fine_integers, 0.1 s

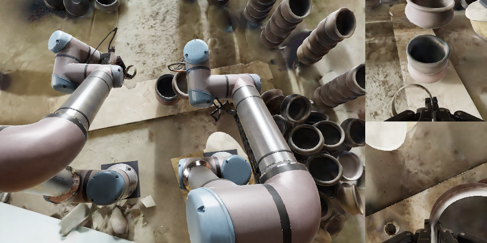R 369 -170 247, -2 -21 -98, 33 92 -20, 9. L 451 149 220, -12 -57 -81, -98 21 0, 4. Camera 77 4 1119, 16 -8 -98, -12 -99 6
36891,-16984,24663,5266,30654,-3269,874,45091,14938,22005,16337,-20286,5309,372

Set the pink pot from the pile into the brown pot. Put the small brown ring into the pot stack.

39467,-9290,23111,4862,30611,-3274,0,45083,14952,22031,16354,-20285,5302,0
